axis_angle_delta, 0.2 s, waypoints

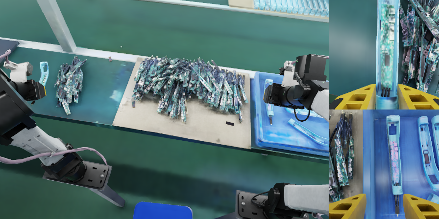R 347 -305 121, 54 -1 -84, -2 -100 -1, 38. L 234 537 83, 51 4 -86, 30 -94 14, 21. Camera -122 -5 718, 50 10 -86, 18 -98 0

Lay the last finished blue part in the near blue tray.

right position: -0.3 1.2 0.4; rotation: -0.12 0.54 -0.83 4.7; gripper: 3.8
left position: 0.4 -0.4 4.7; rotation: 0.73 -0.45 -0.51 5.7; gripper: 0.8
